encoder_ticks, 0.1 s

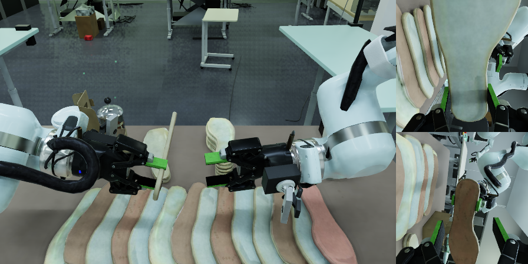R joints 32 -2 -10 -148 102 104 114, 351 -6 173, -10 99 -8, -22 5 97, 76. L joints -72 -24 55 -154 -80 126 51, 350 91 165, -6 -97 -25, -3 -24 97, 55. Camera -81 16 562, 83 0 -56, -1 -100 0
2412,2025,1936,365,3209,3235,3342,76,1226,1772,2677,294,1141,3479,2629,55

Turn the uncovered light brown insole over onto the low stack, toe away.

2390,1928,1926,312,3129,3345,3128,76,1297,1761,2514,313,1287,3655,2383,16
